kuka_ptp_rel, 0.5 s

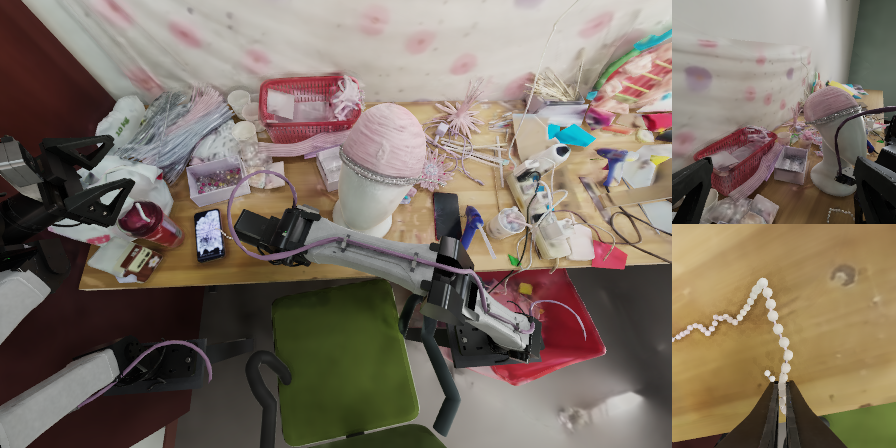R joints 67 144 132 -66 12 89, 242 78 73, 27 9 -96, -36 -91 -19, 4. L joints 15 70 34 60 73 -25, 308 318 352, 51 -85 12, -86 -51 2, 90. Camera 51 0 714, 35 -5 -93, -6 -100 3

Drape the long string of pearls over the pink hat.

R: PTP_REL {A1 0.60, A2 -6.70, A3 -0.97, A4 2.41, A5 6.00, A6 -10.36}
R: GRIP(0.0)
